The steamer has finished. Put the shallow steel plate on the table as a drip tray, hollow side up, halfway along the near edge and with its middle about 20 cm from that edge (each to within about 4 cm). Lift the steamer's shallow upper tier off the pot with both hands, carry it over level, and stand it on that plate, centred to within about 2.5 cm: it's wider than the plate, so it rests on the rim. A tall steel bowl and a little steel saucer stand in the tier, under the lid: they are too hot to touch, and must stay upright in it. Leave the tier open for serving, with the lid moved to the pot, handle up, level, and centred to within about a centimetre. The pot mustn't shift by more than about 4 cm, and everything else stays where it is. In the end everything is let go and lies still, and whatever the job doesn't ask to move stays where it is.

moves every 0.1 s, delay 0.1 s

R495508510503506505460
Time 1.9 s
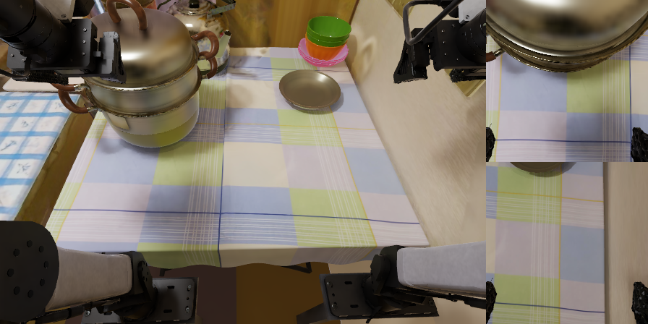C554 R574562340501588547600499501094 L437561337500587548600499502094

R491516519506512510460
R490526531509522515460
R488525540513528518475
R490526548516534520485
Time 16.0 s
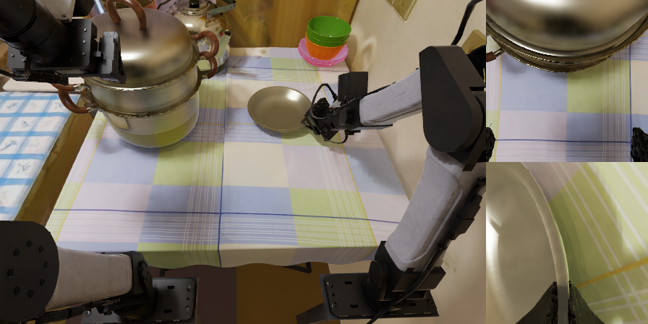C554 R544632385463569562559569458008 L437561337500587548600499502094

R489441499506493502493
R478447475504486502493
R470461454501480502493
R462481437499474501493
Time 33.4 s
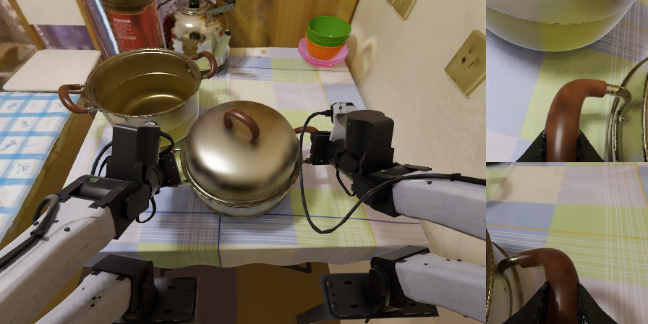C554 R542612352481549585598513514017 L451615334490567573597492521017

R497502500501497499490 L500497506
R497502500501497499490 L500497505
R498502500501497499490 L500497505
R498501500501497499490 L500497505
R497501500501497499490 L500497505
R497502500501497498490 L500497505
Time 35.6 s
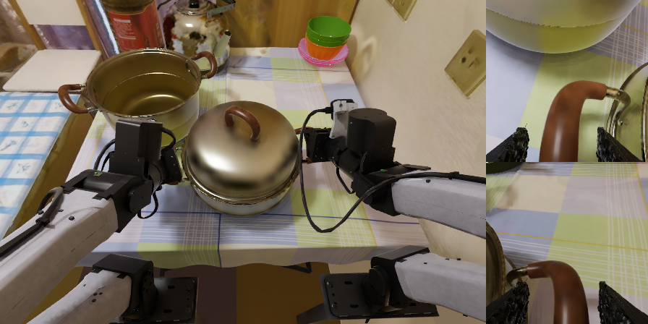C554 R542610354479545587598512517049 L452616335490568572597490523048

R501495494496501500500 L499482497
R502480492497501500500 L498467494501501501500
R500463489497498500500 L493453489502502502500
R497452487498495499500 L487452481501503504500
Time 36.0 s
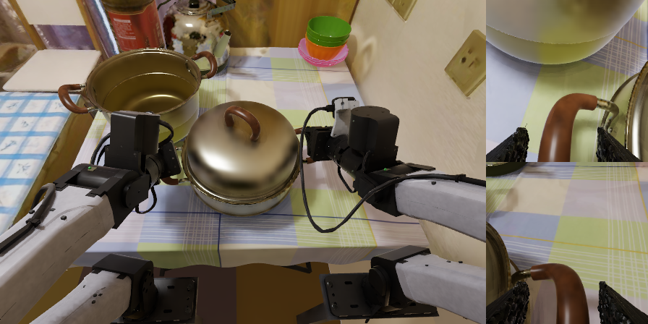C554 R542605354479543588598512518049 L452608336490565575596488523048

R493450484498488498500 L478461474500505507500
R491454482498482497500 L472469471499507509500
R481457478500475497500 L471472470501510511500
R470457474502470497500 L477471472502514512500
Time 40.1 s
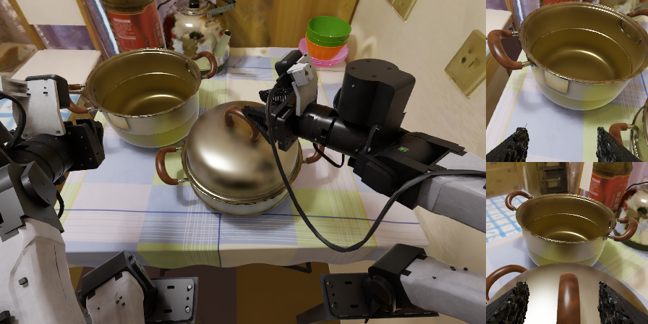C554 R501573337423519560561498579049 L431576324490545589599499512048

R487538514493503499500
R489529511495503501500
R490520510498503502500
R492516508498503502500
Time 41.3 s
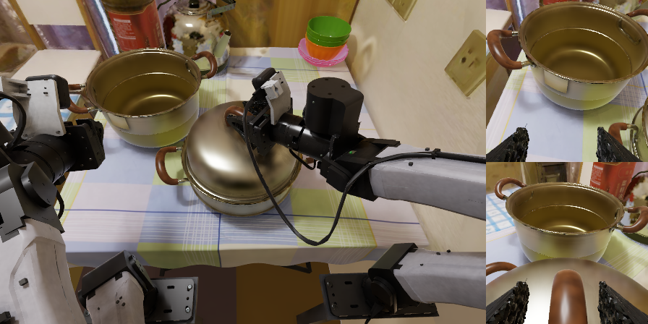C554 R494584343423520560561499579049 L431576324490545589599499512048

R503508499495502500500
R503508499495502500500
R503508499495502500500
R503508499495502500500
R503508499495502500500
R502508499496502500500
R502508499497502499500
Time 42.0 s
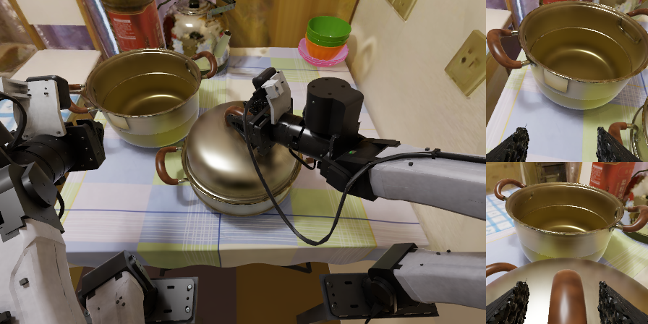C554 R494584343423520561562500579049 L431577324490545589599499512048

R502507499497501499500
R501505498
R501505498
R501505498
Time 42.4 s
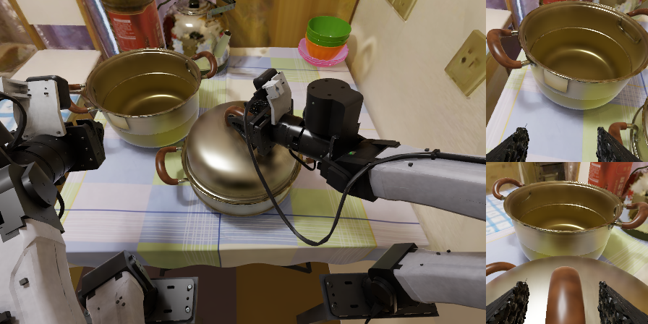C554 R495584343424521561563501578049 L431577324490545589599499512048

R501505498
R501505498
R501505498
R501505498
R501505498
R501504499
R501502499
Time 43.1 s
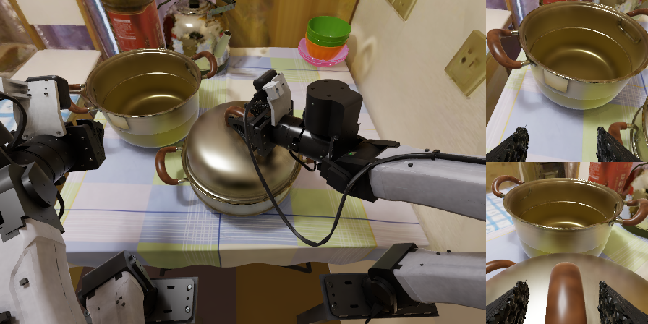C554 R495585343424522561563502578049 L431577324490545589599499512049

hold
hold
R501493500502500501460
R501486500503500503460
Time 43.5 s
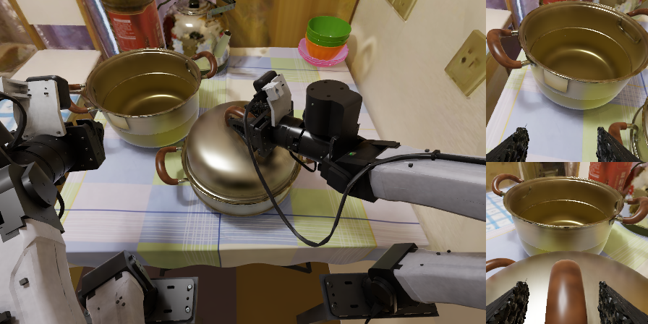C554 R495585343424522561563502578040 L431577324490545589599499512049

R501486501503500503470
R501487501503500503486
R500486501505499502487
R500486501507499501487
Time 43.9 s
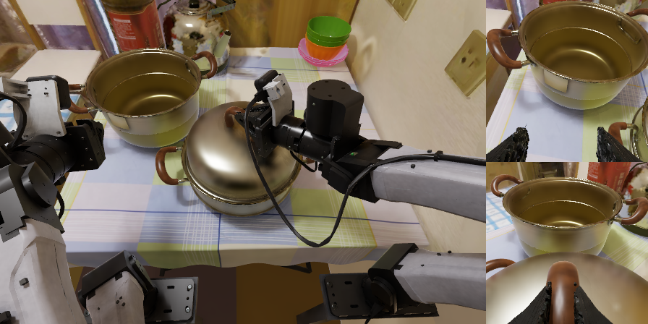C554 R495585343424522561563502577014 L431577324490545589599499512049

R500460501511499504490
R501434501516500508490
R501417501518500509490
R500400503520500511490
R500394503520499511490
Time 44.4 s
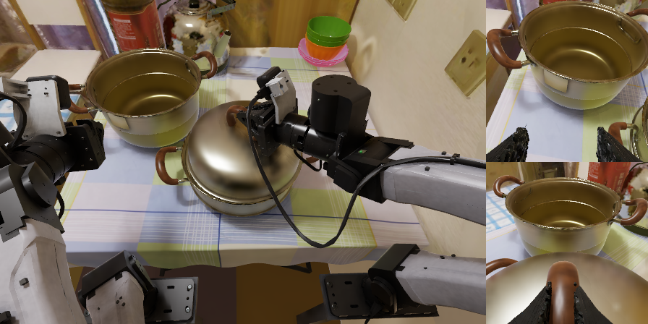C554 R496580341424523561563502578014 L431577324490545589599499512049

R502398501518499510490
R497413504513500506490
R491425509509501503490
R477432519508501505490
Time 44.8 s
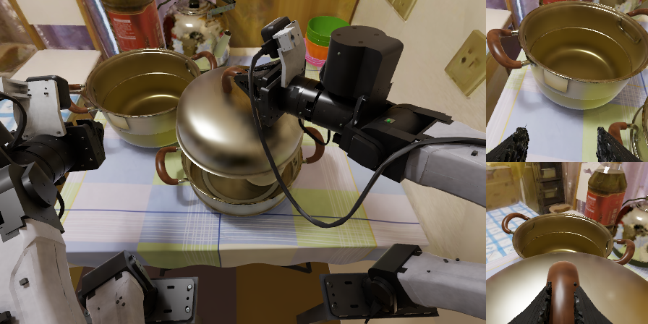C554 R495560342423515562563500578014 L431577324490545589599499512049

R464438528508502507490
R453448536508502509490
R449451541509504511490
R449449544510505513490
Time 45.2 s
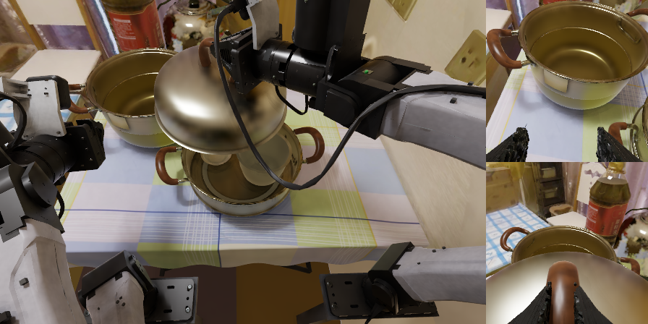C554 R486553348423517562563500578014 L431577324490545589599499511049

R449444546512505514490
R449442546512505515490
R449443545512505514490
R451445542511505514490
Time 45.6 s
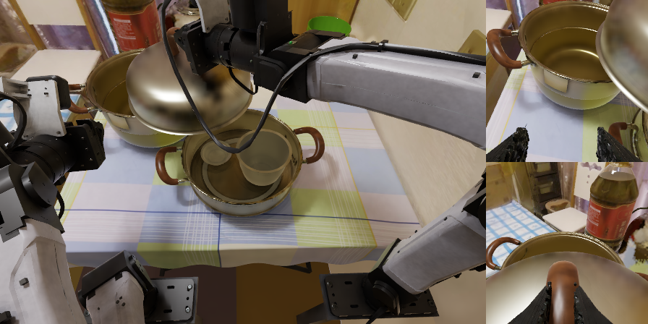C554 R469556362426521564566503576014 L431577324490545589599499511049

R452448540510505513490
R456453538509504512490
R459456536508504511490
R464459532508504510490
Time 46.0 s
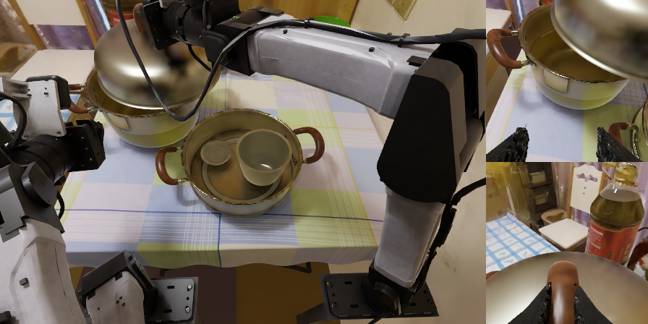C554 R450551376428517567568504573014 L431577324490545589599499511049

R467461529508504510490
R471468524507503510490
R475474521507503509490
R482485516507502509490
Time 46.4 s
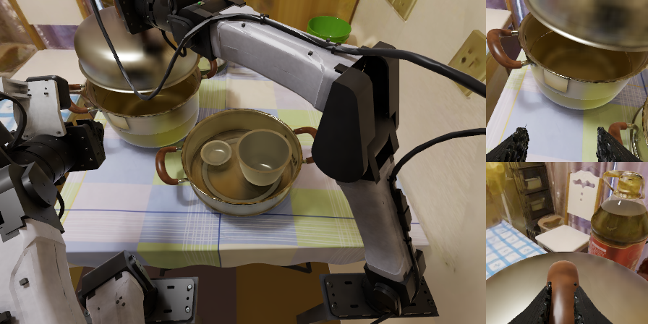C554 R439550386429515569570505571014 L431577324490545589599499511049

R487493512508502509490
R494487507509501510490
R497478504511501512490
R498468502512501513490
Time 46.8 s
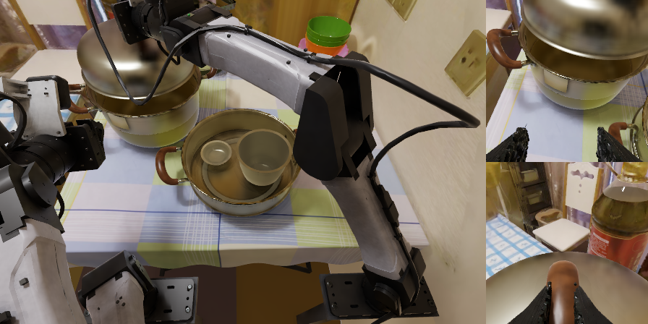C554 R436558388430519569571505570014 L431577324490545589599499511049

R499459501513501515490
R499451500514500516490
R499448500515500517490
R497481502508499508490
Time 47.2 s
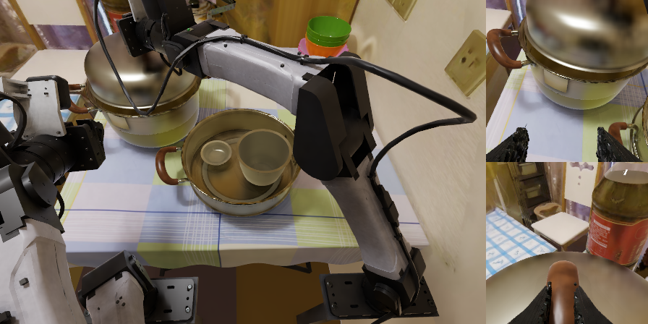C554 R436564389431521569572505570014 L431577324490545589599499511049

R495515505501498499490
R495509505
R494499505504498502490
R494492505506498503490
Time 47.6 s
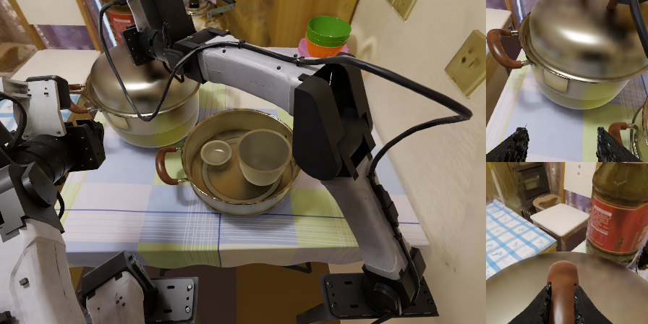C554 R436570389432525569572506569014 L431577324490545589599499511049

R494492505506498503490
R494492505506498503490
R495492506506498503490
R494492505506498503490
R494492505506498503490
R494492505506498503490
R494492505506498503490
R495492505506498503490
R495492505505498503490
R496492503504499502490
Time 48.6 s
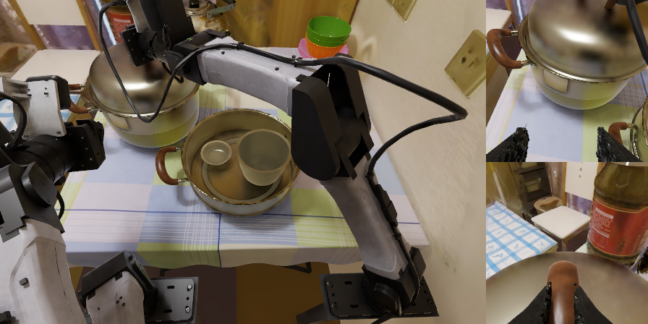C554 R435570389431524568571505570014 L431577324490545589599499511049

R497492502503499502490
R497492502503499502490
R498492503503499502490
R498492502503499502490
R497492502503499502490
R497492502503499502490
R497492502503499502490
R497492502503499502490
R497492502503499502490
R498493502503499502490
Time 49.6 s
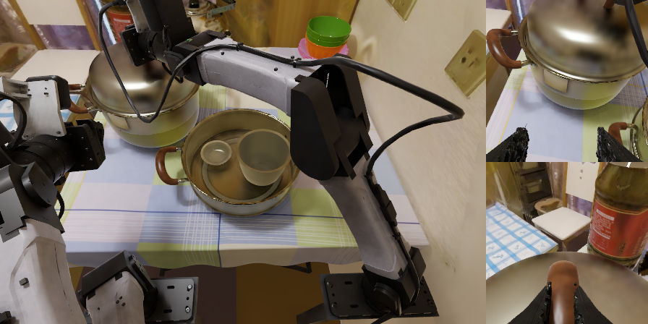C554 R435570389431523568571505570014 L431577324490545589599499511049

R499493501502500502490
R499493501
R499493501
R499493501
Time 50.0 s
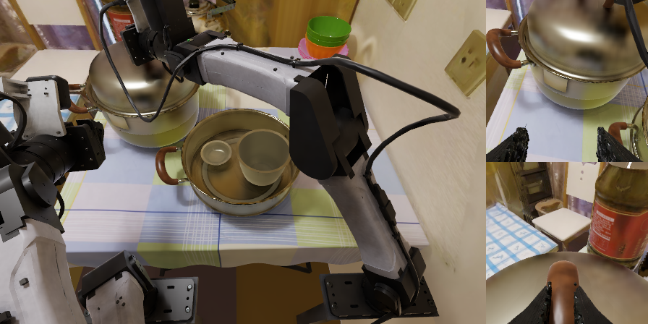C554 R435570390430522568570505571014 L431577324490545589599499511049

R500493501
R500493501
R500493500
R500493500
R500493500
R500490498502500502540
R499486496502499502540
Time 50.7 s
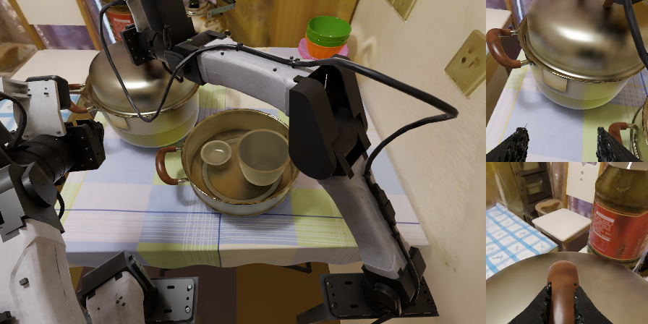C554 R435569390430522568570504571019 L431577324490545589599499511049

R500488496501499501536
R501497495498499499508
R509496487496500497500
R518490479495500496500
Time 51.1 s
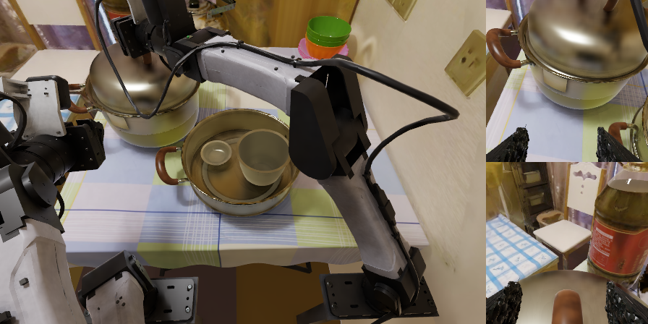C554 R434564390429516569570504571059 L431577324490545589599499511049

R532479471496500497500
R543464464498499499500
R552458462
R556462463
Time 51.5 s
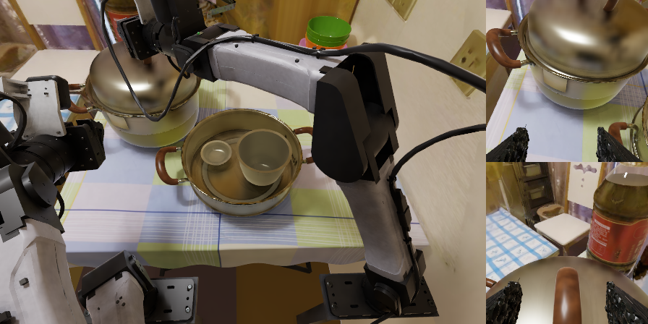C554 R441561384429519568569504572059 L431577324490545589599499511049

R555476465
R554490470
R545500474497500497500
R538504477497500496500
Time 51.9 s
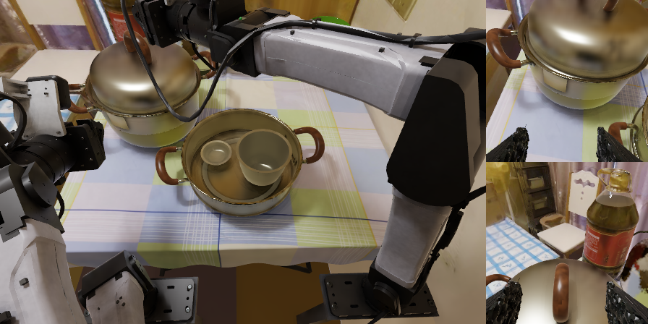C554 R456549374428514568569504572059 L431577324490545589599499511049

R523508483496500496500
R512512488494501496500
R508514491494501496500
R508516492494501496500
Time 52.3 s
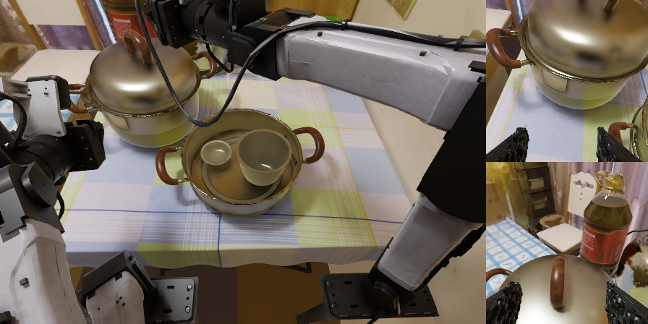C554 R461547371428513568569503573059 L431577324490545589599499511049

R509516494494502496500
R510516494494502496500
R510516494494502496500
R509516494494501496500
R509516494494501496500
R509516494494501496500
R509516494494502496500
R509516494494502496500
R510516494494502496500
R509516494494501496500
R509516494494501496500
R509516494494501496500
R509516494494502496500
R509516494494501496500
R510516494494502496500
R510516494494502496500
R509516494494502496500
R509516494494501496500
R509516494494501496500
R509516494494501496500
R509516494494502496500
R509516494494502496500
R509514494494501496500
R509511494495501497500
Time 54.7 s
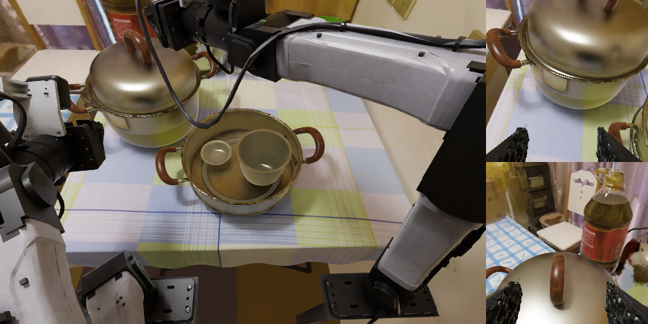C554 R461548371428514568569503573059 L431577324490545589599499511049

R509511494495501497500
R509511494495501496500
R509511494495501497500
R508511493495501497500
R508510493495501497500
R508510493495501497500
R509510494495501497500
R509510494495501497500
R509510494495501497500
R508510493495501497500
R508510493495501497500
R507509494495501497500
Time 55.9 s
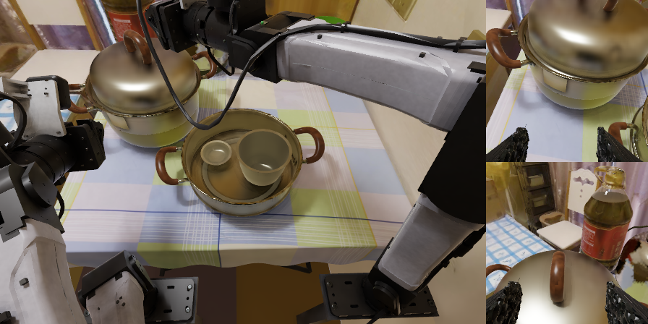C554 R461549370428515568569503573059 L431577324490545589599499511049

R507509495495501497500
R507510496495501497500
R507510496495501497500
R506510495495501497500
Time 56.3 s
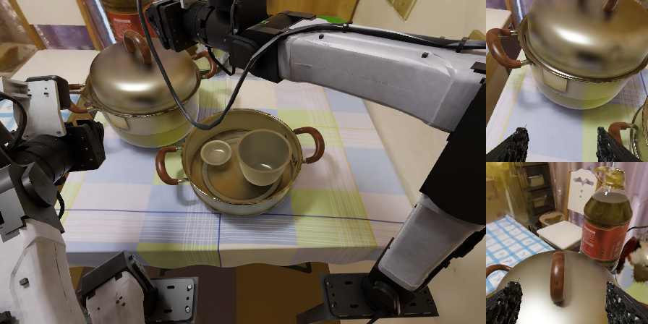C554 R461549370428515568569503573059 L431577324490545589599499511049

R506510495495501497500
R506510495495501497500
R507510496495501497500
R506510496495501497500
